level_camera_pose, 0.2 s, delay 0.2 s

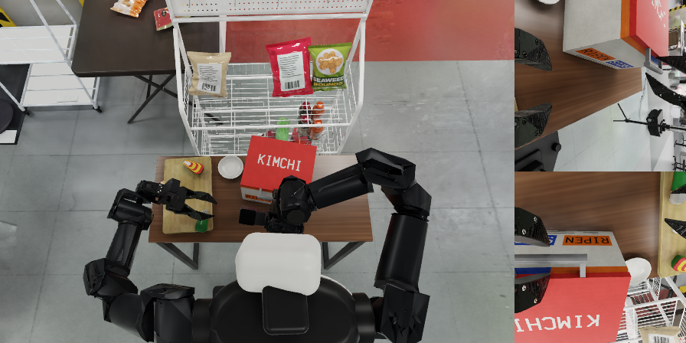R 43 1170 376, -9 80 59, 16 -57 80, 38. L -172 1251 363, 86 50 -13, -15 0 -99, 47. Camera 1347, -1 93 38, 100 1 0
R511793344491580559516443580038 L457813341586550487485500401047

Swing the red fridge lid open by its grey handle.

R511793344491580559516443580020 L457813341585550487485500401046
